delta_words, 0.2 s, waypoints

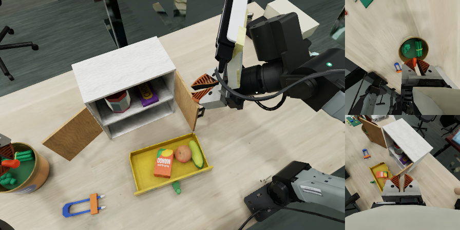R 61 432 288, -73 64 23, 23 -8 97, 18. L -405 518 137, 0 100 1, 8 -1 100, 19. Camera 659, 0 89 46, 100 0 0

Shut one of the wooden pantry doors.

R left 23 down 7 near 8 tipnear 5 cw 15 close 6 L right 0 close 4
